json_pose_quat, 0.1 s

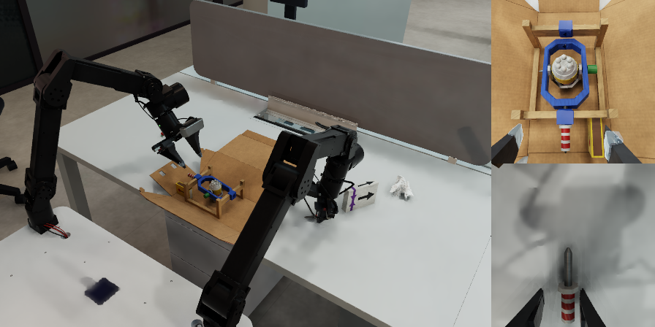R 451 -292 15, -10 15 -98, 86 52 -1, 28. L 352 77 114, -2 -67 -75, -100 5 -2, 64. Camera -411 -663 833, 67 48 -57, 58 -81 0
{"right": {"position": [0.451, -0.292, 0.015], "rotation": [0.081, -0.489, -0.868, -0.040], "gripper": 0.028}, "left": {"position": [0.352, 0.077, 0.114], "rotation": [0.253, 0.642, -0.678, 0.252], "gripper": 0.064}}

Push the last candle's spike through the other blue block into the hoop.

{"right": {"position": [0.455, -0.291, 0.015], "rotation": [0.071, -0.492, -0.866, -0.047]}, "left": {"position": [0.352, 0.061, 0.102], "rotation": [0.182, 0.677, -0.688, 0.184], "gripper": 0.068}}
